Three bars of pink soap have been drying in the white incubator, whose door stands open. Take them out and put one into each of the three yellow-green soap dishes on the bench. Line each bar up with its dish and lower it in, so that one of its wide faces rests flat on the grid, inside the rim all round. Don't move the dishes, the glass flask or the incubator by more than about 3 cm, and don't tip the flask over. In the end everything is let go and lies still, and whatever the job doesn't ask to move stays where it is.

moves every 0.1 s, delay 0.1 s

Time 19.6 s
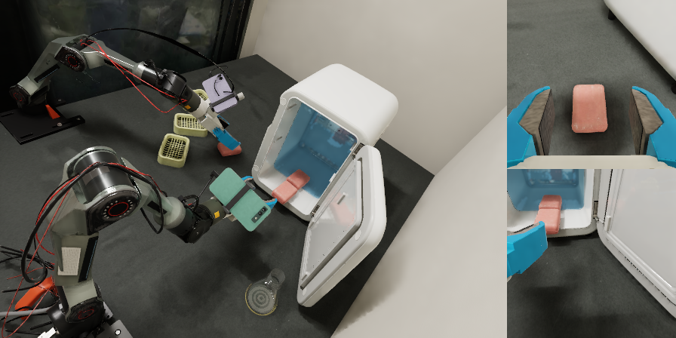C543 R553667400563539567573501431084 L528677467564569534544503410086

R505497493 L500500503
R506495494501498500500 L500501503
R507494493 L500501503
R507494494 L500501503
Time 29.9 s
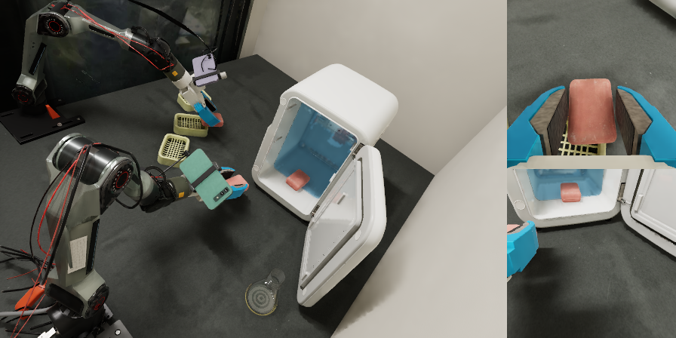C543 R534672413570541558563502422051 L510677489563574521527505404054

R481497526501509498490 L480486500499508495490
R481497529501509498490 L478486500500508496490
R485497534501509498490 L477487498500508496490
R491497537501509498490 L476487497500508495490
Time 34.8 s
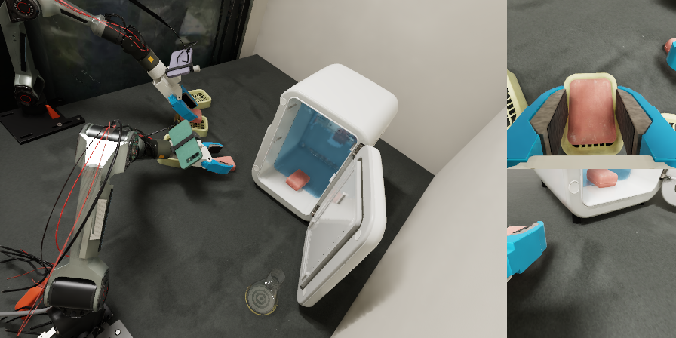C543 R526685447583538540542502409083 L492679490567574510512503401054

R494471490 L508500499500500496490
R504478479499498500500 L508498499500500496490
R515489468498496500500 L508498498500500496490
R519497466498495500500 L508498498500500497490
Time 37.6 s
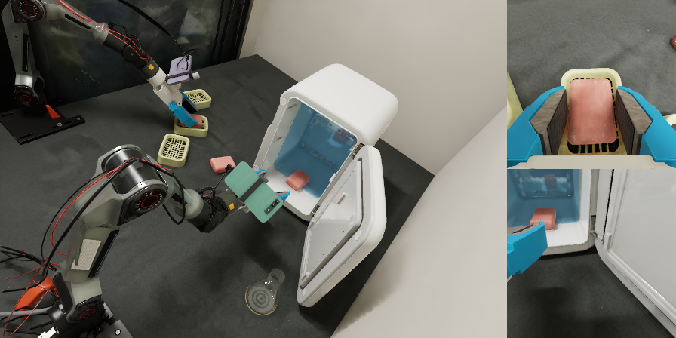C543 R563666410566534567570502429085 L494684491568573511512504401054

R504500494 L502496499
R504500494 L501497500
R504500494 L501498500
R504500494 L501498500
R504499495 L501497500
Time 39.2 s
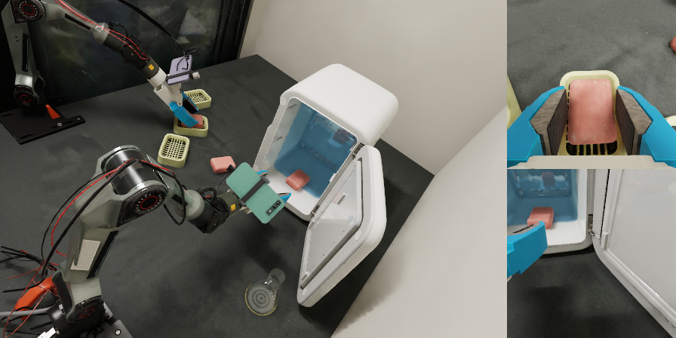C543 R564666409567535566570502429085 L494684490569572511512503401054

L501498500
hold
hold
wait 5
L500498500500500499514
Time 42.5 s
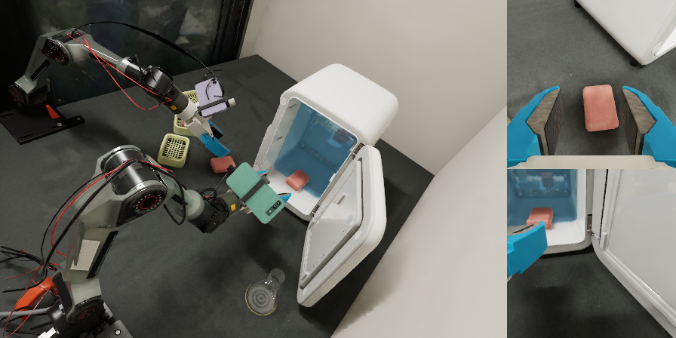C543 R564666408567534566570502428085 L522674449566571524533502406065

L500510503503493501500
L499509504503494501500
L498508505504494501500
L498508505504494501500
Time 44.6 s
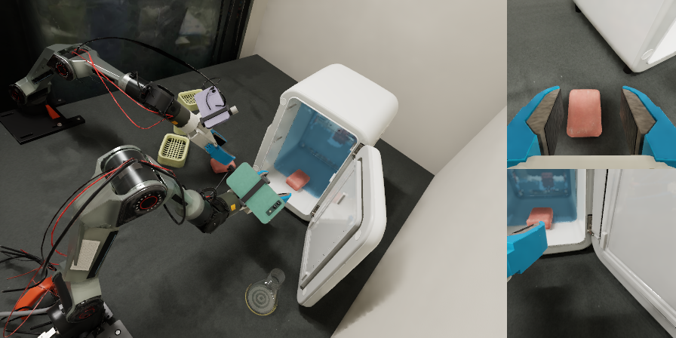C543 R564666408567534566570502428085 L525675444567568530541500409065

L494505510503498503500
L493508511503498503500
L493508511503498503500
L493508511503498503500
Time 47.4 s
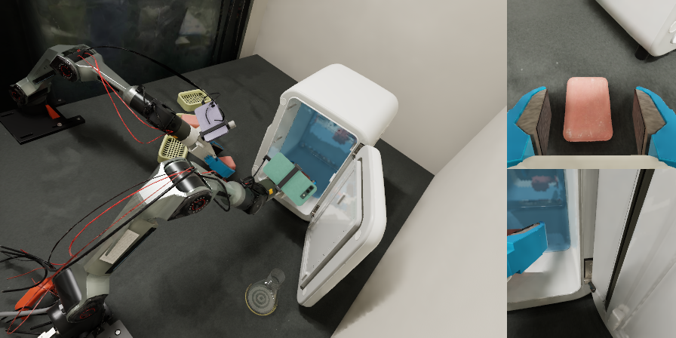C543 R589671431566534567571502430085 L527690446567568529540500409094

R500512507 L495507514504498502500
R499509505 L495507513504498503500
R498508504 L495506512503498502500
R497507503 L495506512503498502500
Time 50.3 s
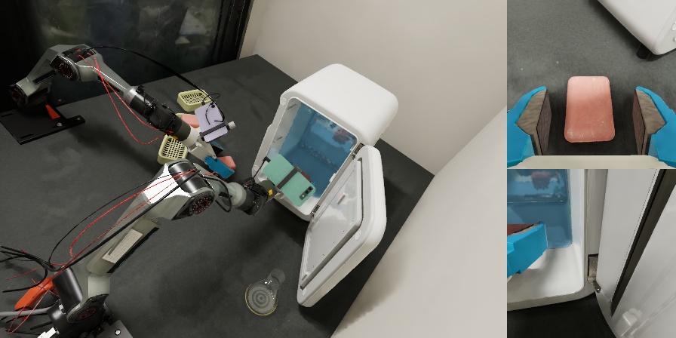C543 R589674433565535568572502430085 L527690446567568529540500408094

L495505512503498502500
L495505513503498502500
R500502500500500500460 L495505513503498502460
R500504500500500500460 L495505512503498502460
R500503500501500499472 L495505512503498502462
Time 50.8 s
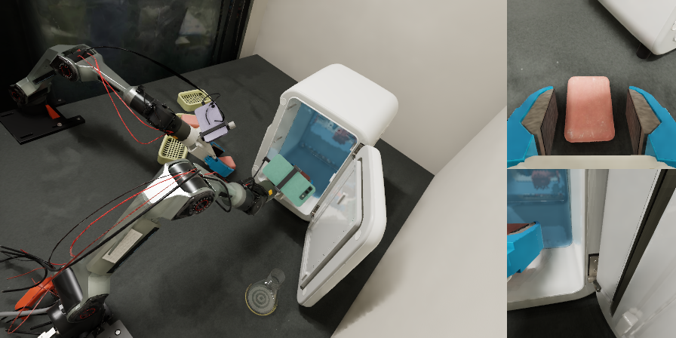C543 R589675433565535568572502430061 L527690446567568529540500408069

R500501500501500499490 L495505512503498502482
R500501500501500500490 L495505512503498502487
R500501499501500501490 L495505512503498502487
R496486496 L496493510503498502487
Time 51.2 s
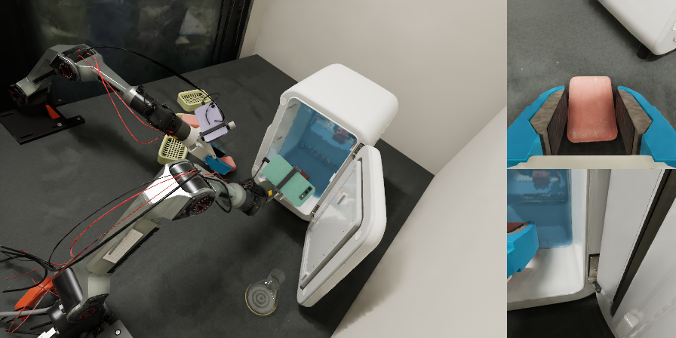C543 R589675433565534568572501430053 L527690447567568530540500408055

R493471492 L498480506503498502490
R484472482 L498473506502498502490
R477474474 L500468503
R474479468503500498490 L500469502
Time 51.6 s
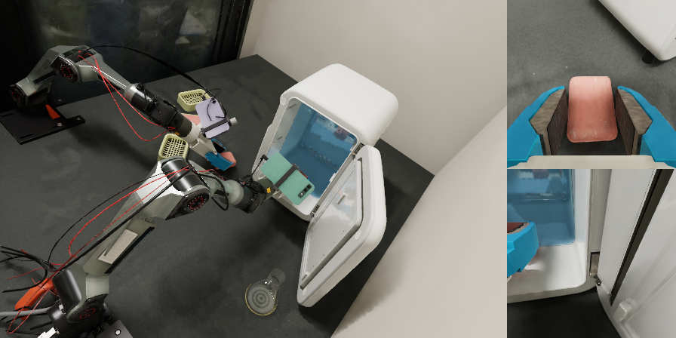C543 R585672430564538567572501431053 L526686449565569533542504409055

R483481476503501497490 L499478503
R483480477504500496490 L495483513500498500490
R480478475504500496490 L492485522
R475476470505500496490 L489483529500497499490
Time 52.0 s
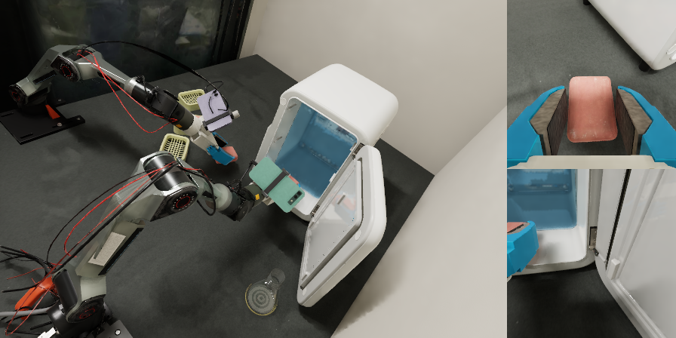C543 R576673421563539567572502431053 L525681450564569533542504410055

R483477478504500496490 L493485522
R481479481504498496490 L495486521
R475480481504497496490 L495486522499500497490
R468481478504496496490 L493485526499499497490
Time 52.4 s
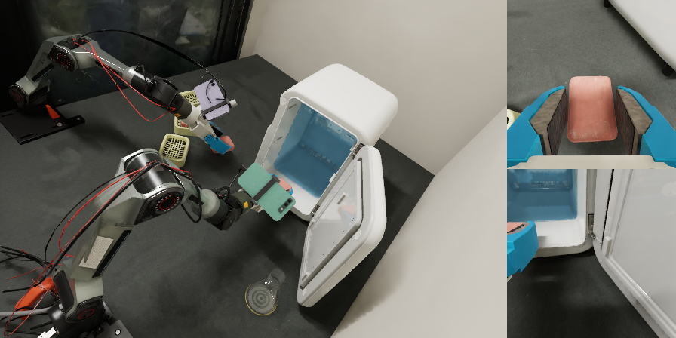C543 R568671413563539568573502431053 L521679460562570536545505411055

R477482484504497497490 L496486519
R474483491504495497490 L496485522499499497490
R468484496505493497490 L494485524500499497490
R460485497505492498490 L493485527
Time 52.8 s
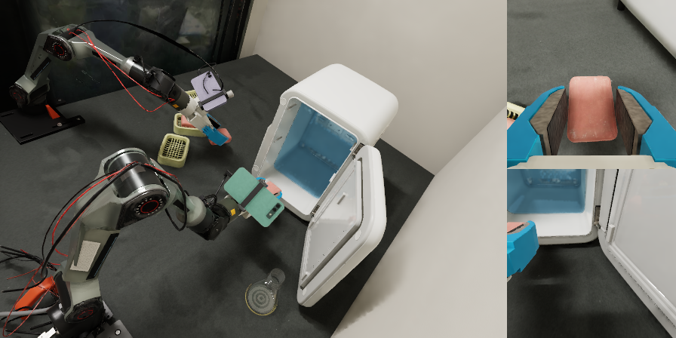C543 R559670407560538570576500435053 L518677468561570536548504412055

R471485499505494498490 L496487520
R472485506505494498490 L496487521500499497490
R469485514505493498490 L495487523
R462486519505491498490 L493486526500499498490
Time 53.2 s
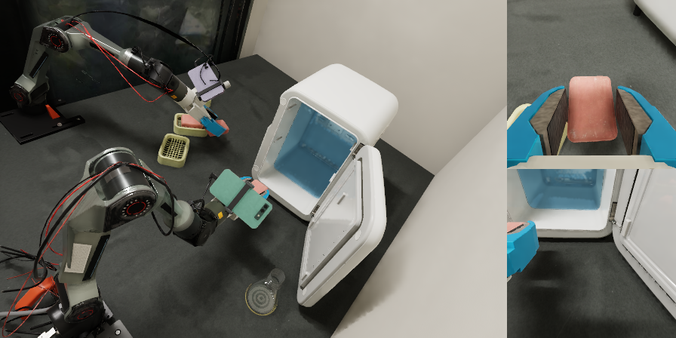C543 R549670407555538575581501441053 L515675476561570538550503414055

R470486516504493498490 L496487519
R471486517504493498490 L495489521
R469487520504492498490 L493491522499500498490
R465488524504491498490 L492491524499500498490
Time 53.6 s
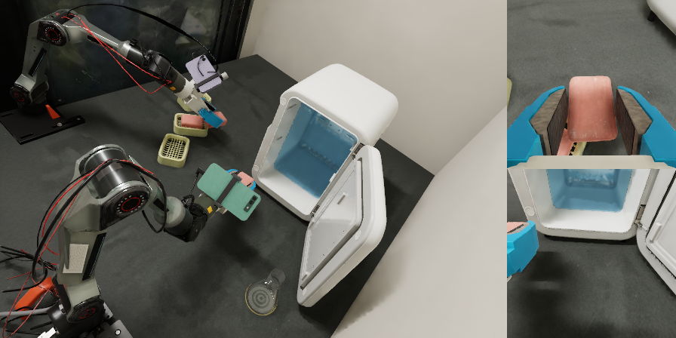C543 R538670412548538579585502448053 L512673485560569540552504415055

R474488518504494498490 L495491518
R474487519504494498490 L494491519499500497490
R473487521505494499490 L493491521499500497490
R469488525505493499490 L492491524499499497490
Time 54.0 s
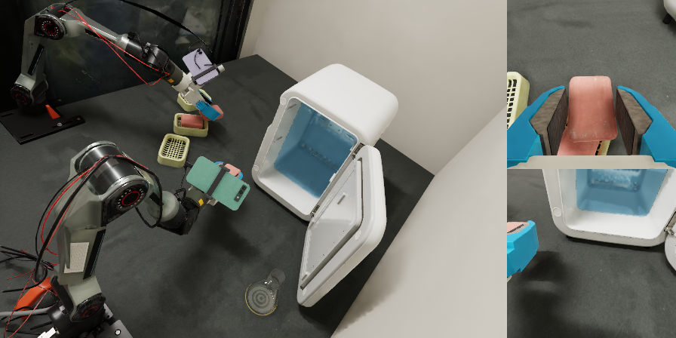C543 R527671419540538583590501456053 L508673493559570541554503416055

R477488519504495499490 L495491518
R476489520504495499490 L495492519
R474491522504494499490 L494493521499500498490
R472491526504493499490 L492494523
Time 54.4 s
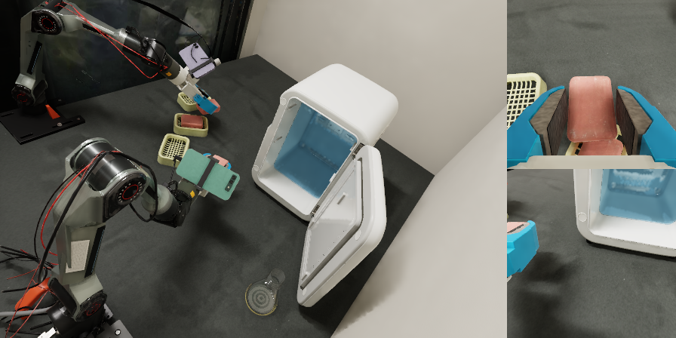C543 R518671425533537587593502464053 L504673501559569542556503417055

R479490520504495499490 L495493518
R478489521504495499490 L494494519500499497490
R475490524504494499490 L494494521500499497490
R472491527504493499490 L492494524499499497490
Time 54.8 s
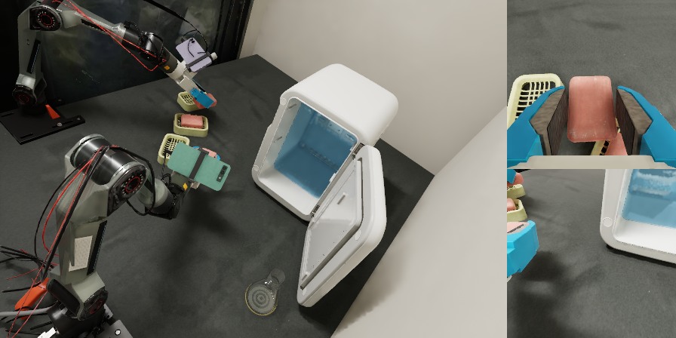C543 R508671432526537589596502471053 L500673510557570543558502418055

R479491521504495500490 L496492519
R478491521503495500490 L495493520
R475491523503494500490 L494495521500500497490
R473492525503494500490 L493496521500500497490
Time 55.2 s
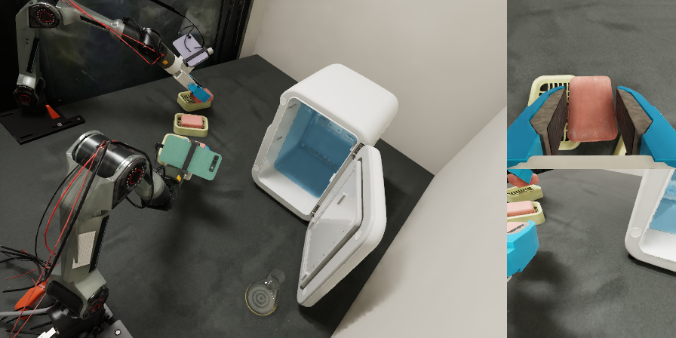C543 R499672439519536591598501479053 L496674518556570544559502420055

R479494520503495500490 L495495517500500497490
R482495517502496500490 L497494515500500497490
R485494515502497500490 L499492513500500496490
R487493514503497500490 L500492511500501496490
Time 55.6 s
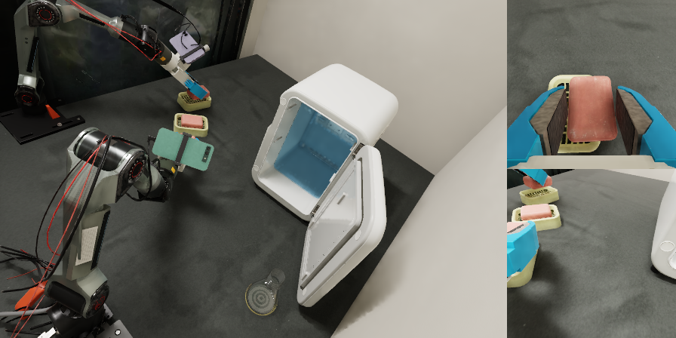C543 R490672446512536592599501486053 L493676525556570544561502421055

R489493513503498500490 L500492510500501496490
R491492511503498500490 L501492507500501497490
R493491510503499500490 L502492505500500497490
R495491508503499500490 L503491504500501497490
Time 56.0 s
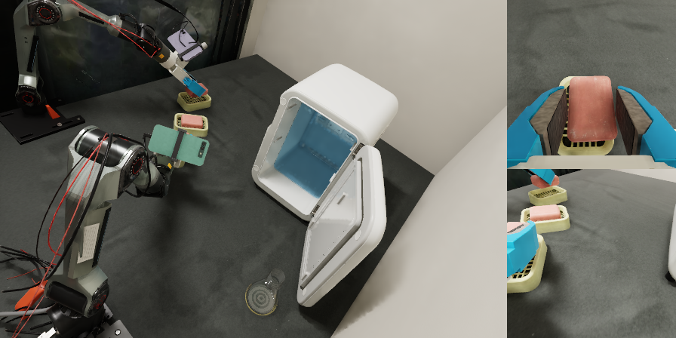C543 R486673449509536593599501490053 L491676528555570545561502421055

R496492508 L503492504500501497490
R496493508502499501490 L503492504500501497490
R495492508 L503492504500500496490
R497492506 L504491502500501496490
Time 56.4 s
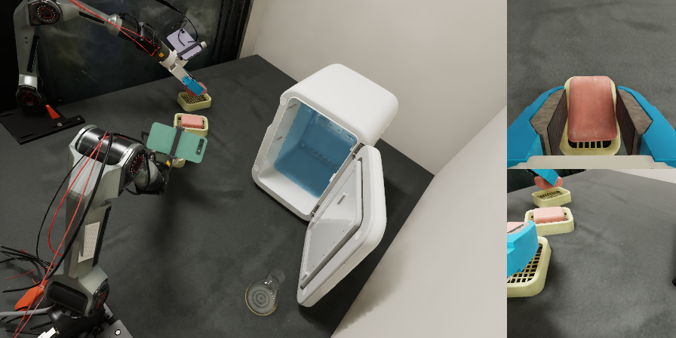C543 R484673451507536593600501492053 L490677530555570545562502421055

R499492504 L506490501500501496490
R501492503 L506489500500501497490
R501492502 L507489499500501497490
R502492502 L507489498500501497490
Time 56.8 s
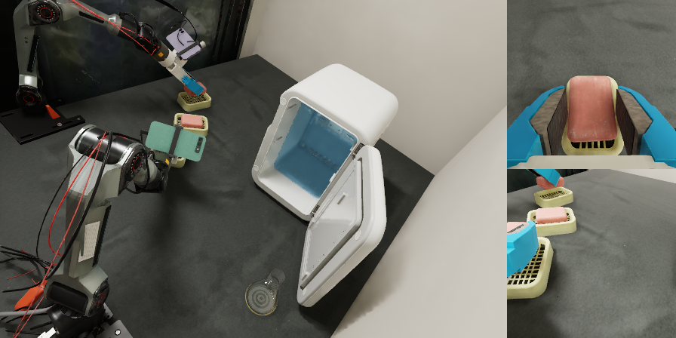C543 R483673452507536593600501493053 L489677531555570545562501421055

R502492502 L507489499500501497490
R502492502 L507489499500501497490
R502492502 L507489500501501496490
R502492502 L506488500501500496490
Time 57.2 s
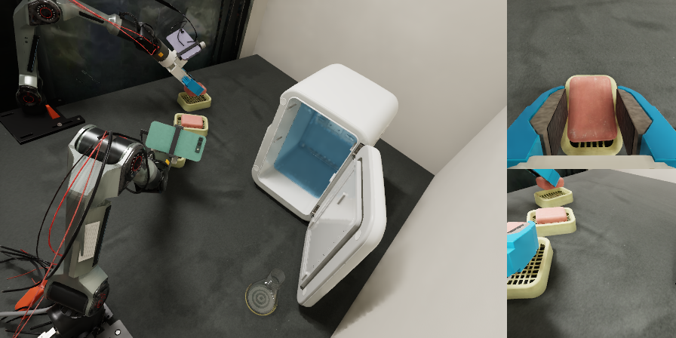C543 R483673452507536593600501492053 L489677531555571544561501421055

R501492502 L506488500500500496490
R500493502 L506489500501501497490
R500494502 L506489499501501497490
R500493502 L506489499500501497490
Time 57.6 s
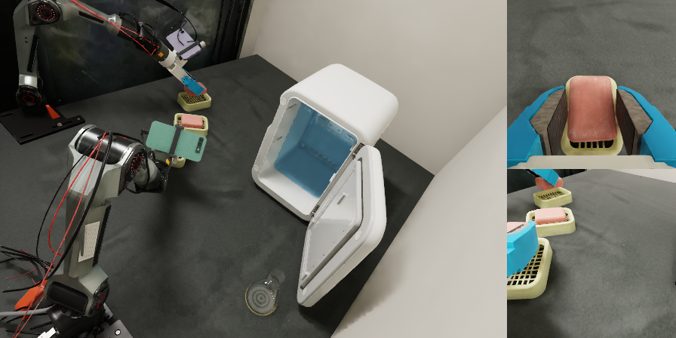C543 R483673452507536593600502492052 L489677531555570544562501421055

R500493502 L506489499500501497490
R500494501 L506489499501501497490
R500494501 L506489500501500497490
R500494501 L506489500501500497490
R500494501 L506489500501501497490
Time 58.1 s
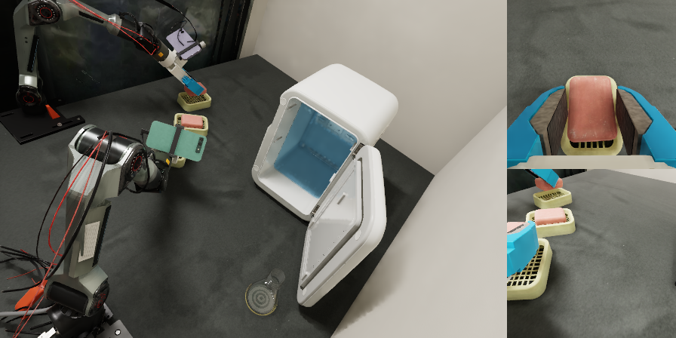C543 R483672452507536593600502492052 L489677531555570544562501421055

R500494501 L506489500501501497490
R500494501 L506489500501501497490
R500495501 L506489499500501497490
R500495501 L506489499500501497490
R500496501 L506489499500501497490
R500496501 L506489500501500497490
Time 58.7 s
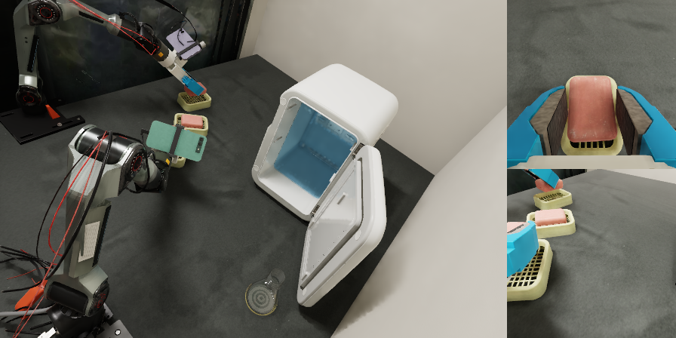C543 R483672452507535593600502492052 L489677531555570544562501421055

R500496501 L506489500501500497490
R500497500 L506489500501501497490
R500497500 L506489500501501497490
R500497501 L506489499501501497490
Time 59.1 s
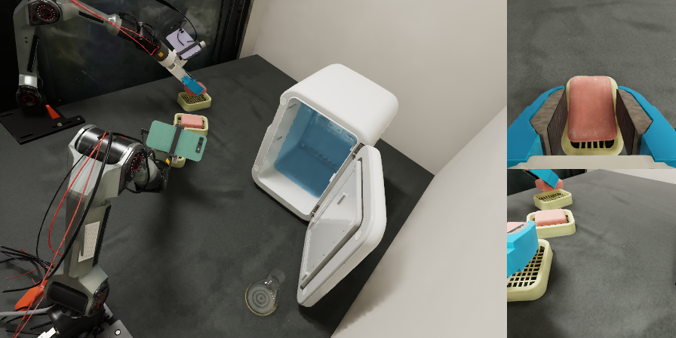C543 R483672452507535593600502492052 L489677531555570545562501421055

R500506499 L506499499500503497490
R499513497 L506507500500504497490
R499517496 L506510501500505497490
R499521495 L506509500500503497490
R499520496 L508506499500502497490
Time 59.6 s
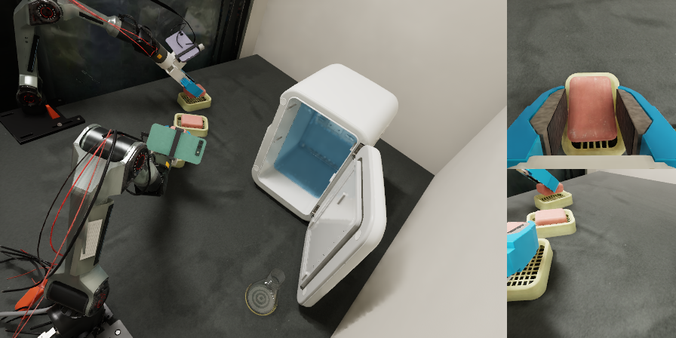C543 R483674452507533594600503492052 L489680531557570543559501420055

R499517497 L508504499500501497490
R499513497 L508501499501501497490
R499512497 L508500500
R499513497 L508501499
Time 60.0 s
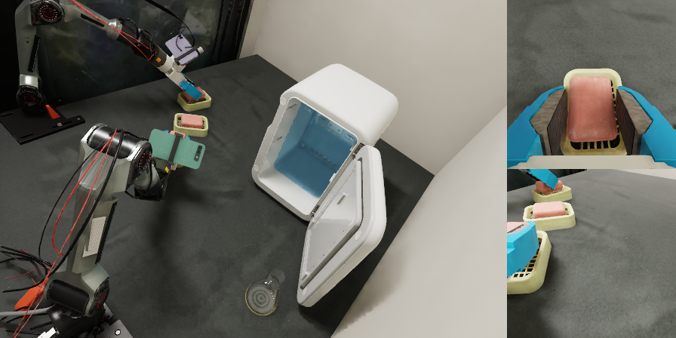C543 R483678452507534594600503491052 L489683532558570543559500419055

R499514497 L508502499
R499514497 L507503499
R499512497 L507502498
R499509497 L506501498
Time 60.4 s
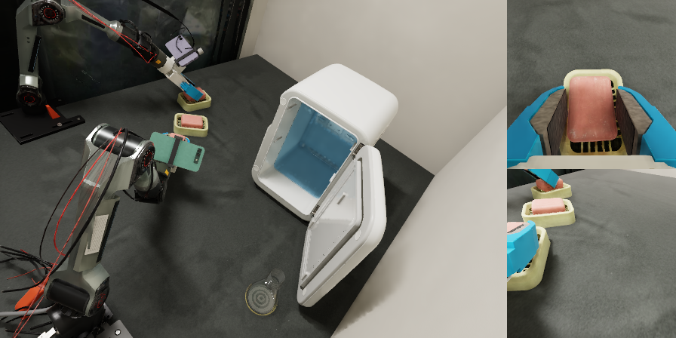C543 R483681452507533594600503491052 L489684532558569543559501419055

R498507497 L505501498
R498505497 L504501498
R498505497 L504502498
R499506497 L504502498
R499506497 L504501499
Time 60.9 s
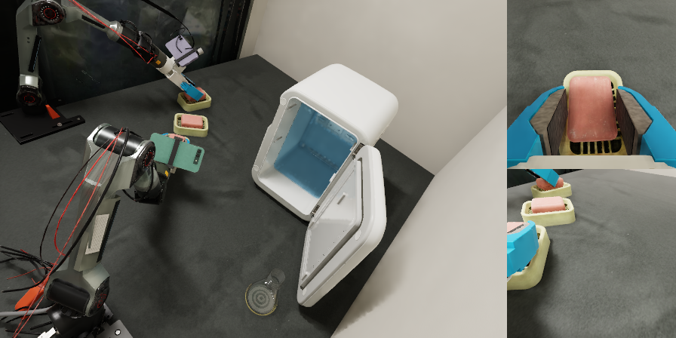C543 R483681452507533594600503491052 L490684532559568543559500419055

R499506497 L504501498
R499506497 L504501498
R499506497 L504501498
R499505497 L504501498
R499503498 L504502498
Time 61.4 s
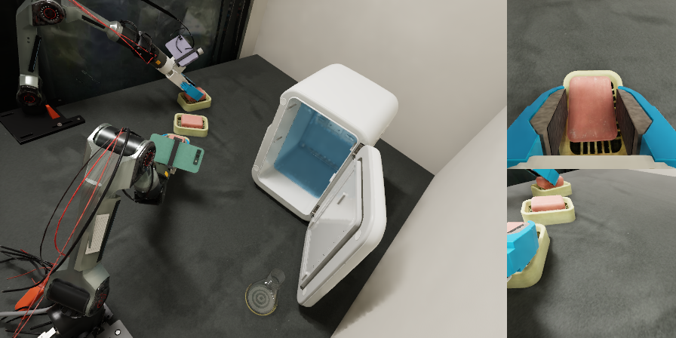C543 R483682451507534594600503492052 L490684532559568543559500419055

L504502498
L504501498
L504501498
L504501498
L504501498
L504501498
L504501498
L504501498
L504501498
L504502498
L504502498
L504501499
L503501499
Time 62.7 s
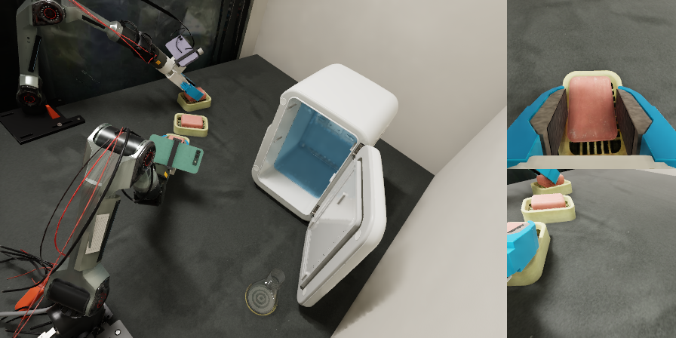C543 R483682451507534594600502492052 L490684532559568543559500419055

L503501499
R500500500499500500515 L503501499499501500514
R500500500499500500515 L504501498499501500512
R501501499499500500509 L504501498499501500508
R501503499 L503501499
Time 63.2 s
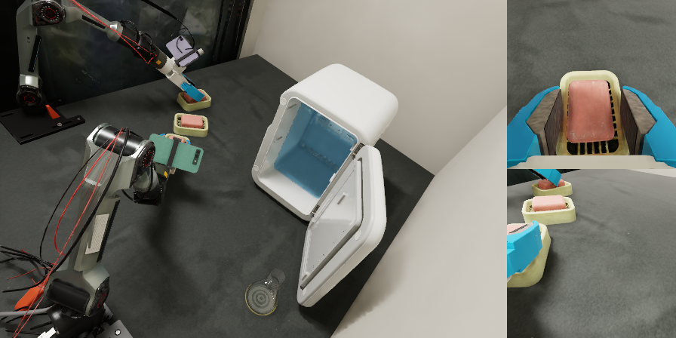C543 R482682451507534594600502492065 L490684532559568543558500418065

R501503499 L502501499
R501503499 L502501500
R500487494 L498485497
R500471489 L494468495500499500500
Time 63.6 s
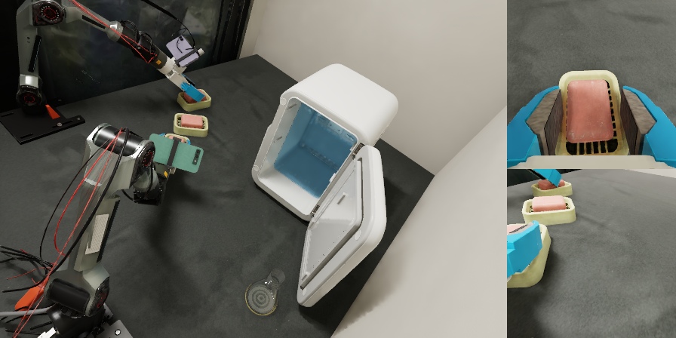C543 R482681451507533594600502492066 L490684531559568542557500418066

R499461480499500501500 L485455490
R499462473 L478447487502500500500
R499467466496500501500 L473448481502502501500
R498470462495500500500 L469452478502503502500
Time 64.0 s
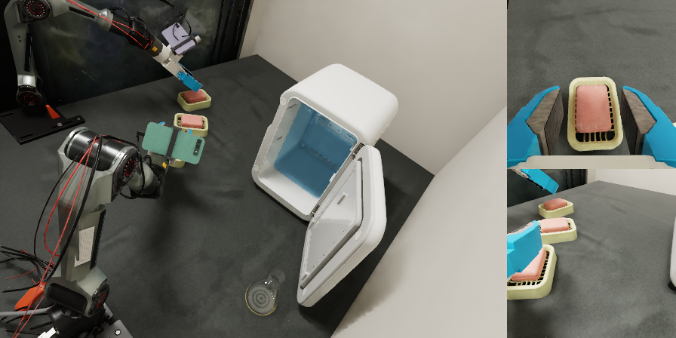C543 R482664446507530595600502492066 L485670530559568544558502419066

R500485473495500500500 L478470483
R501500485495500501500 L489486489
R503512493495501501500 L497497494
R504515495495501501500 L500500495
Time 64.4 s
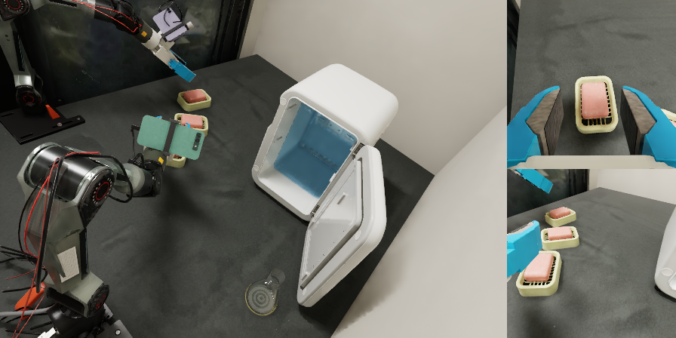C543 R481655439506530595600501493066 L479660526559567544557504418066

R504513496496501501500 L501499495
R504511496496502501500 L501499495
R504511497496501501500 L501499496
R504511497496501501500 L501498496
R504510497496501501500 L501499496
R504510497496501501500 L501498496
R504511497496501501500 L501499496
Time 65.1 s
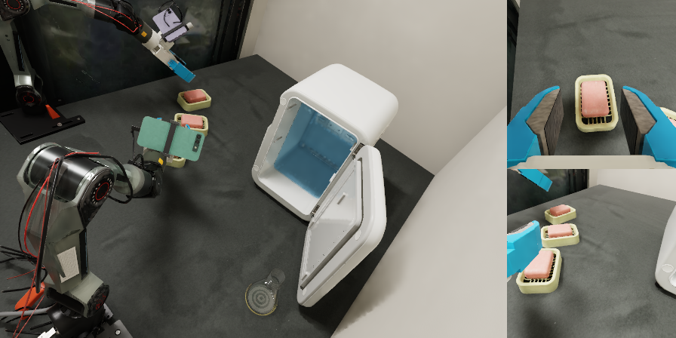C543 R481656438506531595600502493066 L479660526559568544557504418066

R504510497497501500500 L501498496
R504509497497501500500 L501499496
R504509497497501500500 L501499496
R504509498497501500500 L501498496
R504509498497501500500 L501499496
R504509498497501500500 L501499496
R504509498497501500500 L501498496
R504509498497501500500 L501498496
R504508498497501500500 L501498496
R503507498497501500500 L501498496
R502506499 L501498496
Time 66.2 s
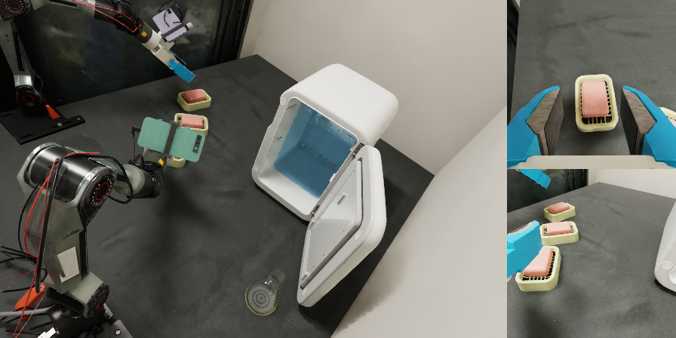C543 R481657438507532594600502492066 L478660526559568544557504418066

R501504499 L501499497
R501502499 L501499498
hold
R501502500
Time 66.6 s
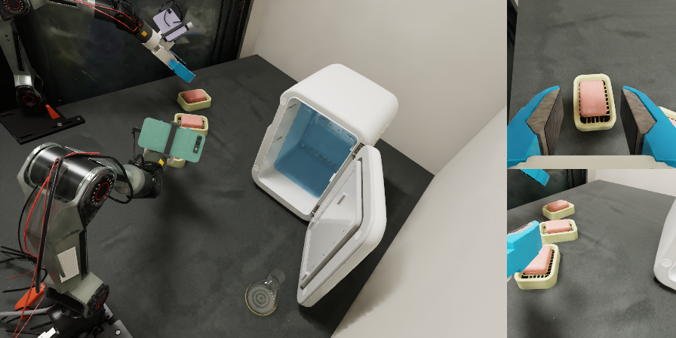C543 R482658438507533594600502492066 L479660525559568543557503418066

hold
hold
hold
hold
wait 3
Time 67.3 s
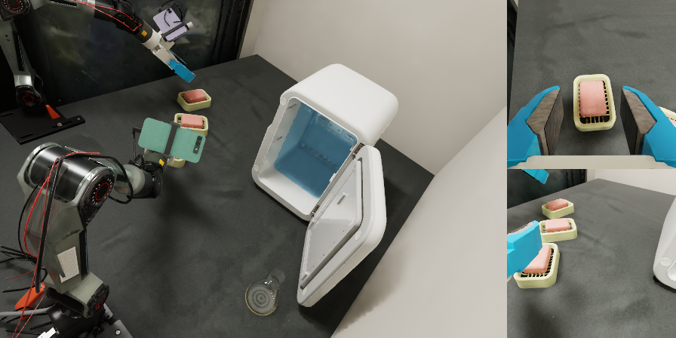C543 R482658438507534594600501492066 L479660525559568543556503418066

hold
hold
hold
hold
